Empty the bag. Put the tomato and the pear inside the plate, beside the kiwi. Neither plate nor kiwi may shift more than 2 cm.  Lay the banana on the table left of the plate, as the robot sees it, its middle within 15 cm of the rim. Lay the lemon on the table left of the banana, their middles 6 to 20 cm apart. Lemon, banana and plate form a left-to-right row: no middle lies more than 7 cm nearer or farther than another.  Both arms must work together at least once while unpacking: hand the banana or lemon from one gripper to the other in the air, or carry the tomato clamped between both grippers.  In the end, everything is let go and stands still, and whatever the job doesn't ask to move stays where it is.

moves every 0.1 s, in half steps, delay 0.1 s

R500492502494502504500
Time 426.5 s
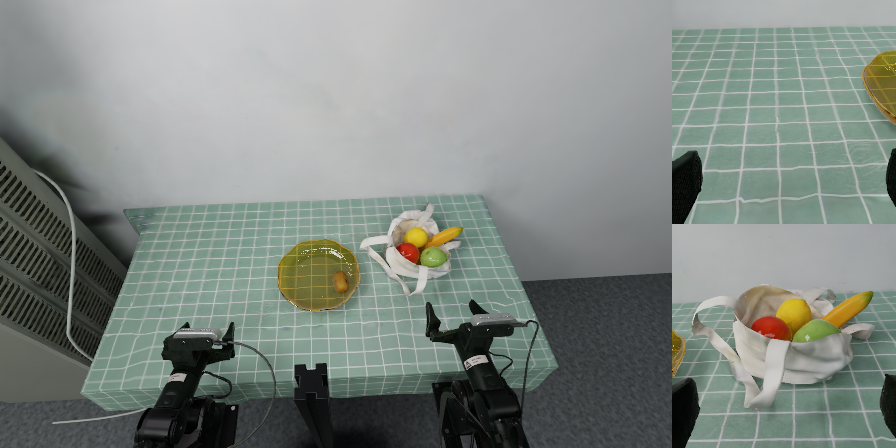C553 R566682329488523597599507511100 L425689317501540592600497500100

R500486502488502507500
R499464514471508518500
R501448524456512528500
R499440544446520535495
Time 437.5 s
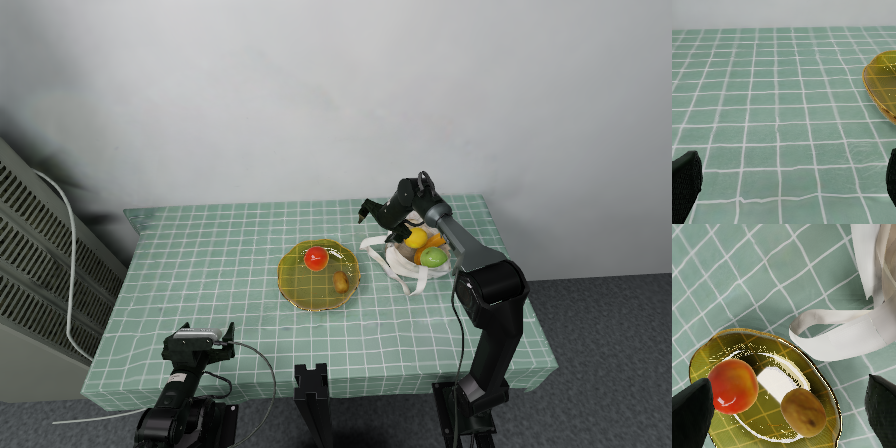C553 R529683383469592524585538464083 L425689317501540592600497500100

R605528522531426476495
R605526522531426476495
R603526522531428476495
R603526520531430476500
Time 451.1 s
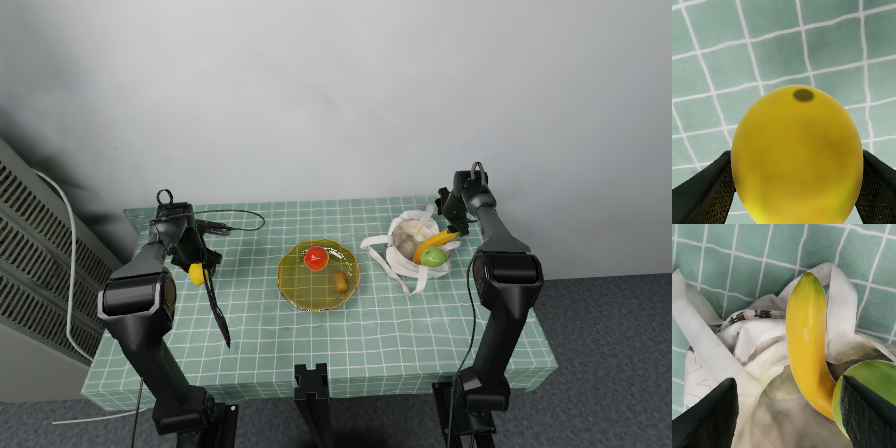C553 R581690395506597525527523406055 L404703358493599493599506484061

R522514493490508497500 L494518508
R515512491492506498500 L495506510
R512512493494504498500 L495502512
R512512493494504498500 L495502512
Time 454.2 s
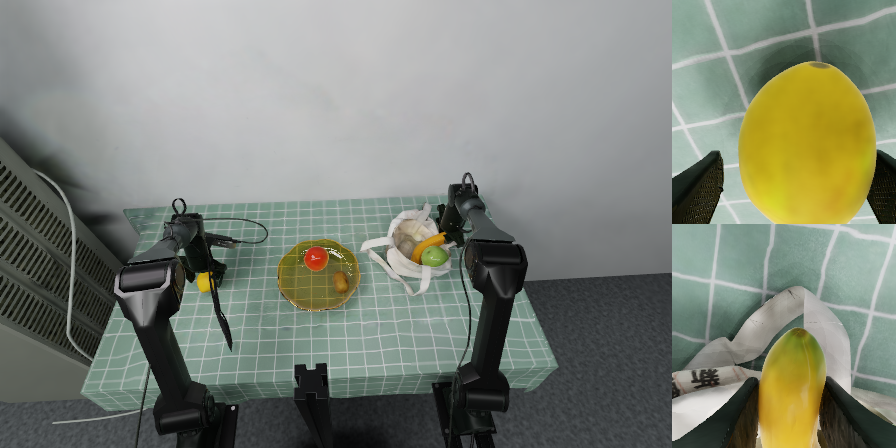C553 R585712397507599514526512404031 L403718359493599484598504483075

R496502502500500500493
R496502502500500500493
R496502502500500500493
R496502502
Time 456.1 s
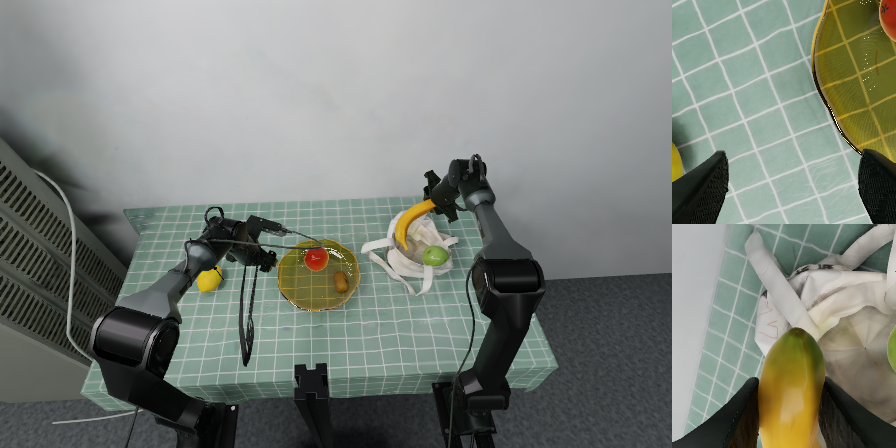C553 R559675398486590541544543421030 L453688360509594532594502467069

R352490457505444520490 L658424503543512480500
R352490455507446520490 L654422505543512480500
R352488455507446522490 L656420507543512478500
R368488458507450520490 L648416510543512478494
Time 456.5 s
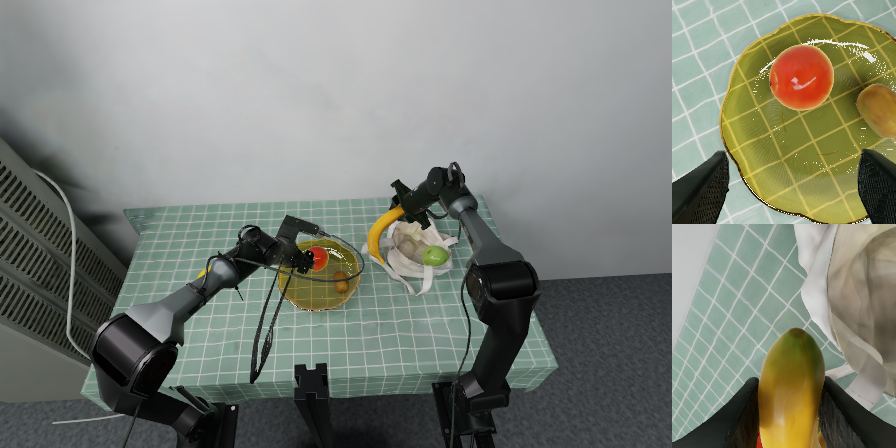C553 R534677391463587534560550437030 L479679359520584550591503460069

R382488463507454518490 L640422510539510480494
R415492473503466512490 L604442510529508486500
R441496481502476508490 L574456508521504489500
R471492488502486504490 L540470508512502493500
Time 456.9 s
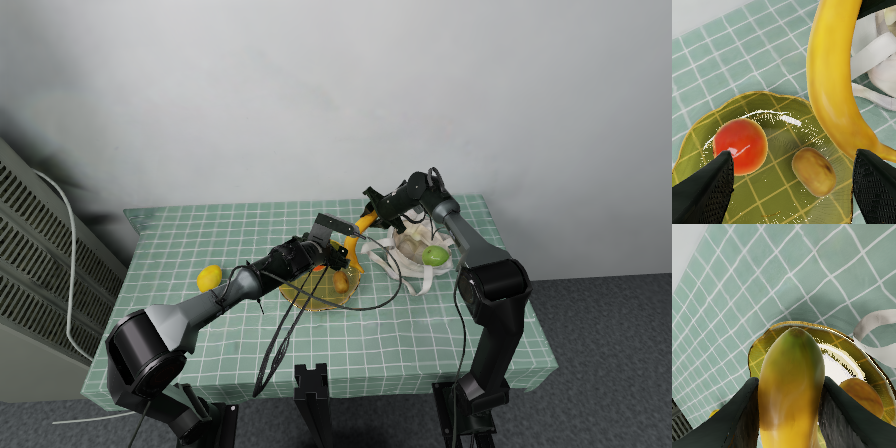C553 R517678386450582526566556451030 L498670360528573562589504455063

R488486495504492502490 L520478509508500494500
R496484498504494500490 L510482509506500494500
R498484498 L508484506504502496500
R498484498 L508486506504502496500
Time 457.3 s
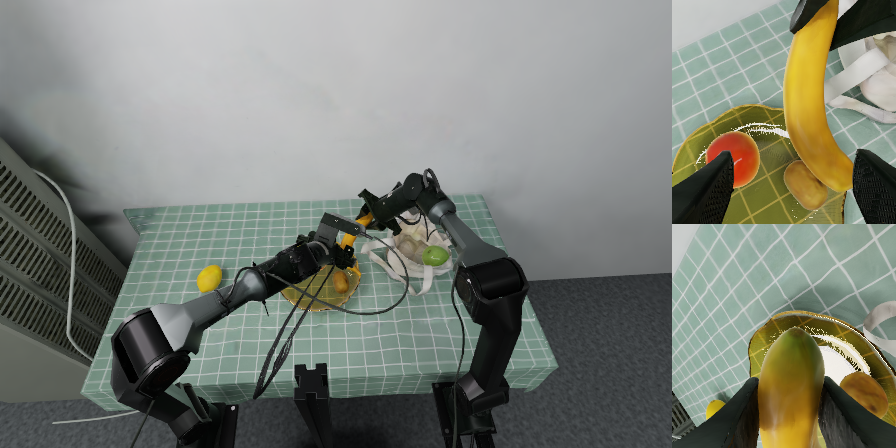C553 R516678386448582525567557452030 L499669360529571564590504456063

R498484498 L508486506
R498486496 L508488504
R500490494 L504490504
R500494494 L502494502
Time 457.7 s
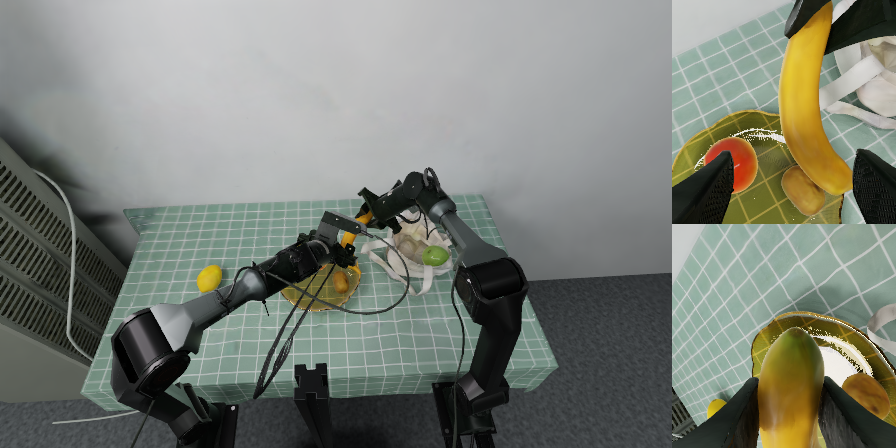C553 R516677386448582525567557453030 L500668361530570565589503455063

R500494496
R500494498
R500496500
hold
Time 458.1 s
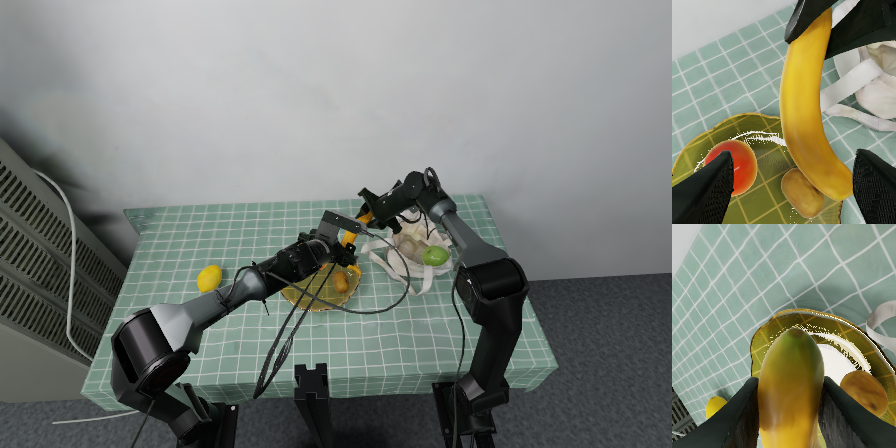C553 R516676386448582525568557454030 L500668361530570565589503455063

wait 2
L504502500500494500500
L506504500502490498500
L518516507502478498500
L523528513502468498500
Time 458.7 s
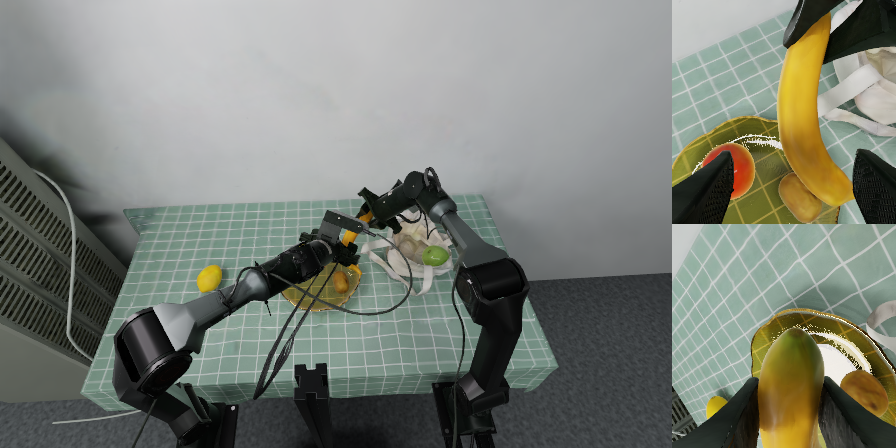C553 R516676386448582525568557454030 L502668361529568567591503458063

L522546533500474500500
L517556549500484500500
L509552549500492502500
L507540545
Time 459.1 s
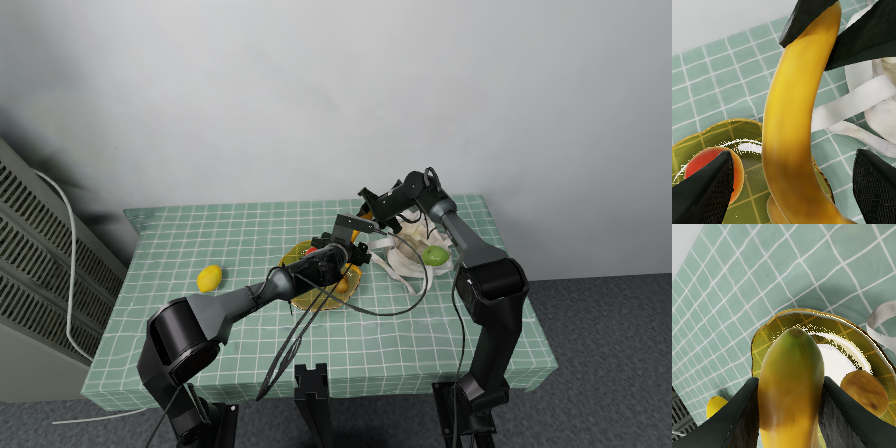C553 R516676386448582525568557454030 L507677367521568570595504468063

L504524532
L503512522
L499506512500498498493
L498502508500498498493
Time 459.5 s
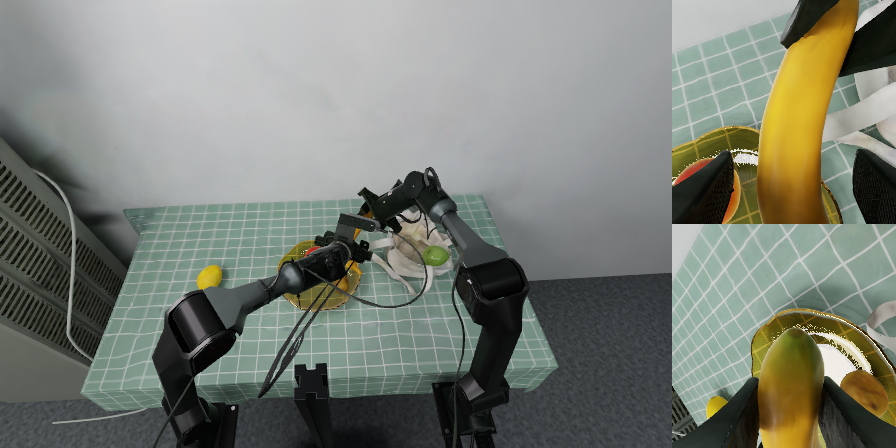C553 R516676386448582525568557454030 L508680371521568570595504468060

L496500506500498498486
L496498504500498500486
L496500504500498500486
L496500502500498500486
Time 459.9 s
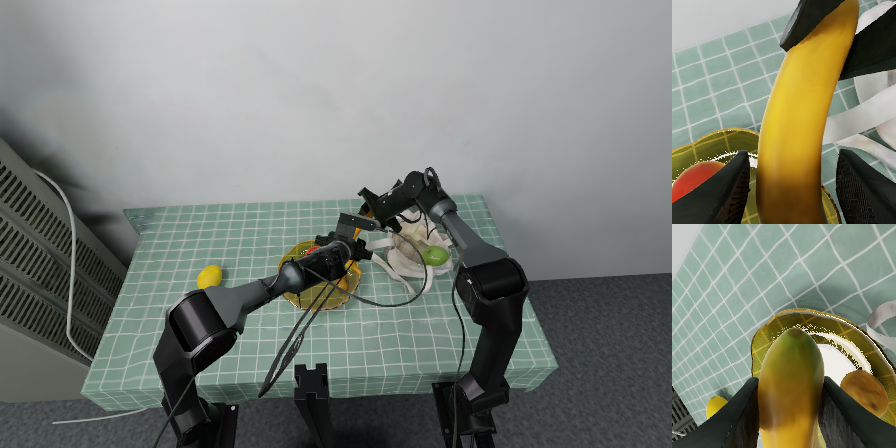C553 R516676386448582525568557454030 L508680372521568570595503468041

L496502502500498500486
L496502500500498500486
L498502500500500500486
L498502500500500500486
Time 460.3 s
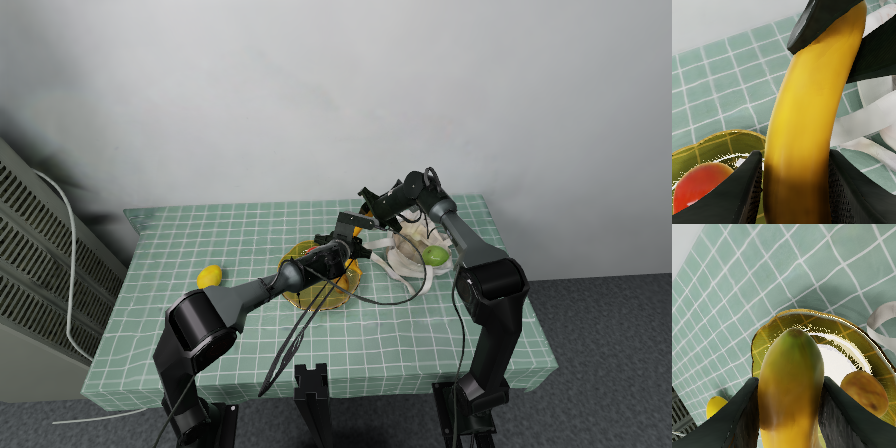C553 R516676386448582525568558454030 L507680372521568570595503469031

L498502500500500500486
L498502498500500500493
L498502498500500500493
L498502498500500500493
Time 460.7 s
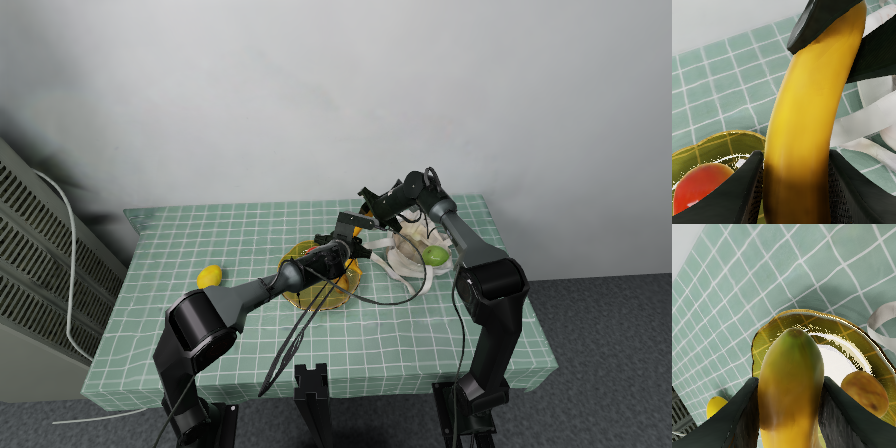C553 R516676386448581526568558454030 L507680372521568571595503469030

hold
hold
hold
R500500498500502500524
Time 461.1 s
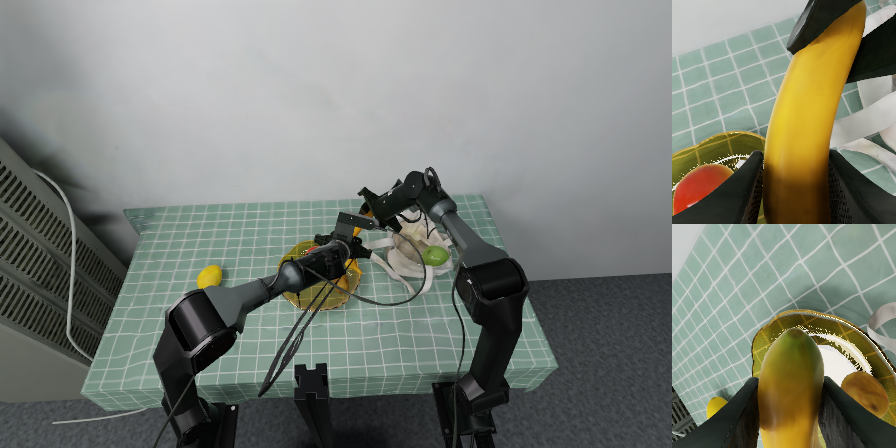C553 R516676386448582526568558454030 L507680372521567571595503469030

R500500498500502500524
R500500498500500500515
L502494502
R502504500 L502494502
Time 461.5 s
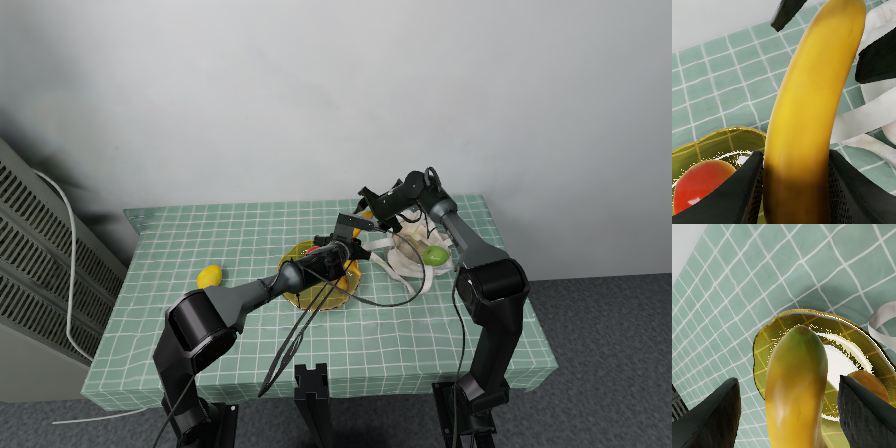C553 R516675386448581526567558454052 L507681372521568570595504469030

L502494502
L502494502
R506490496 L492502504
R514478493 L482512507
R543468484500490494500 L444528503496492500490
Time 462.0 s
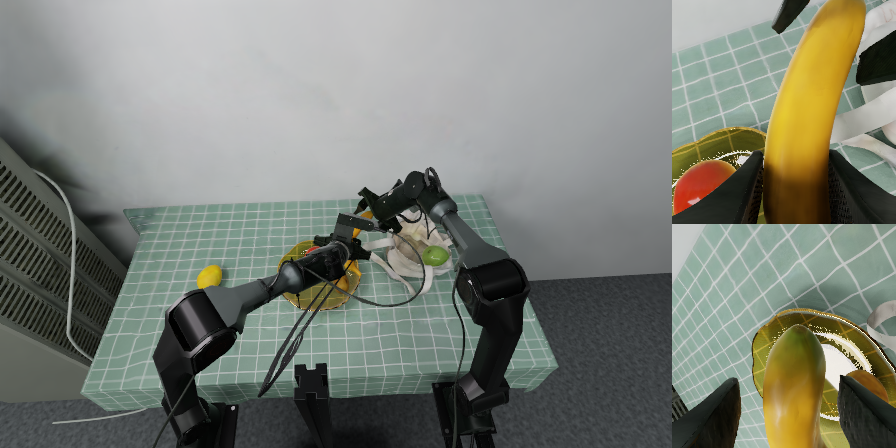C553 R516675385448581526567558454052 L506681372521568570595503469030

R571462476501480486500 L408538501492484502490
R599490480510464469510 L372538493486474501490
R615522483518450457510 L353534486482468501490
R621546487521440447511 L345530479480464501490
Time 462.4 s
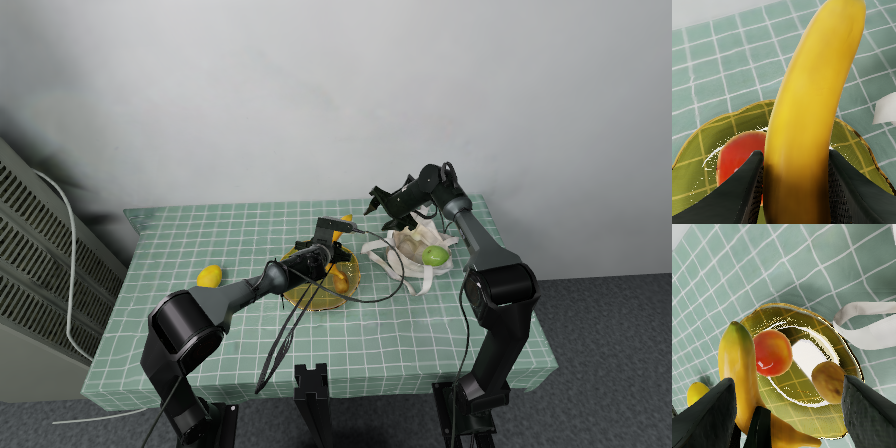C553 R528672382454586522580551468061 L487687372511573568598503481030

R621560485519436445507 L343532475478462501490
R619560483513434443510 L339536473478462503490
R619558483509434442507 L335538471478462505490
R619556485503434444509 L337546471476462505490
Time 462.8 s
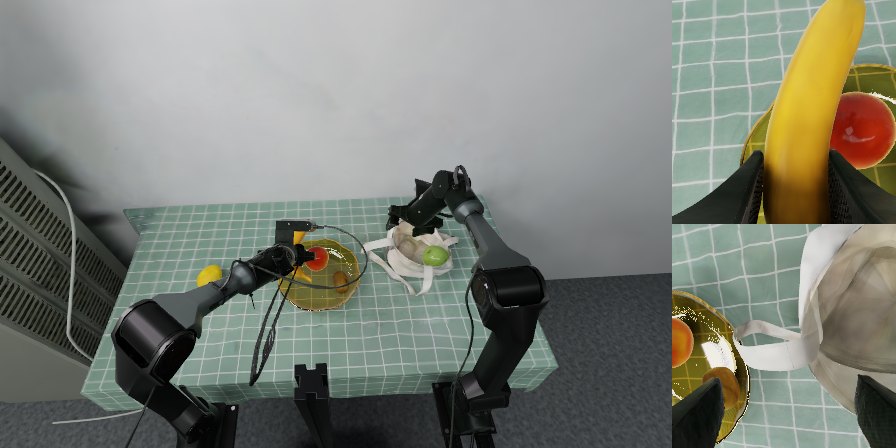C553 R546682380474595517596526505074 L461691368497580560600501503030

R619554485499434444506 L341556471476462505490
R611550488493438450508 L369574472480470503490
R603552488489444453506 L397590476484476503490
R579542490490458463505 L443580485490488499490
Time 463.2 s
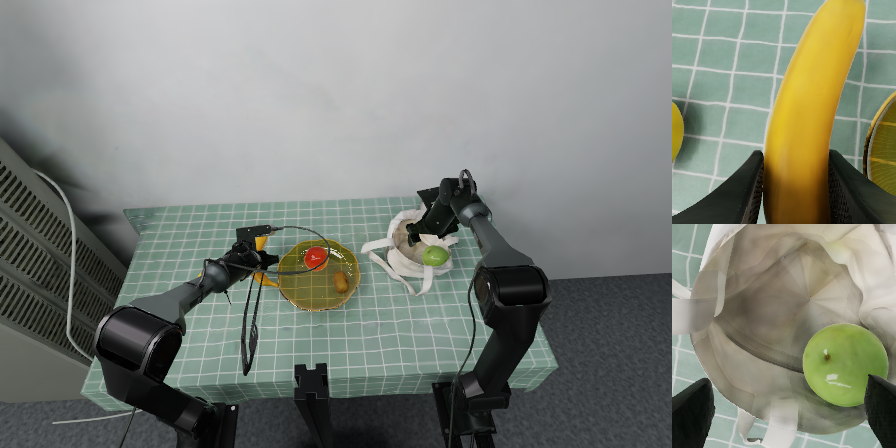C553 R563689378495599512592500539085 L437701364485586548597505523030

R559534491494470474500 L476566495494496500490
R536520498497484486500 L494540498
R522512501498494492500 L500524500
R516508503 L498516498
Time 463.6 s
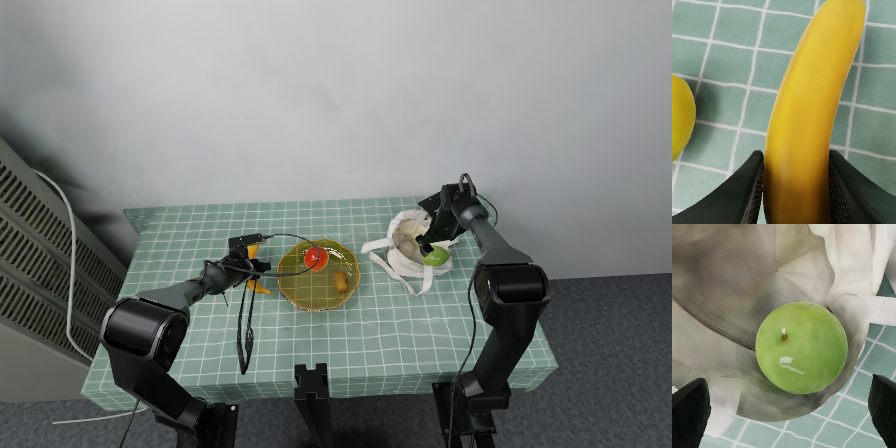C553 R569692376504600509586492550087 L434708364484587547597504525030

R512508503 L498514496
R510508503 L498514496
R510508501 L498512494
R510506501 L500510496
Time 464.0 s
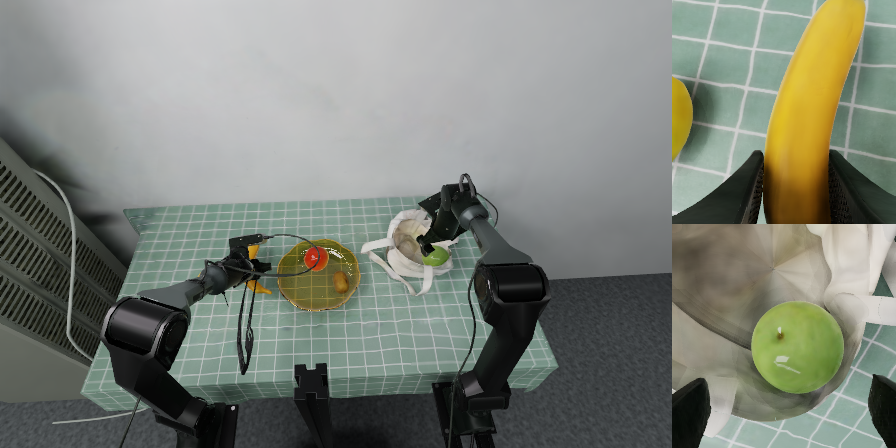C553 R569693376505599509586491550087 L434709363484587547597505524030

R506504500 L500506496
R504502500
hold
hold
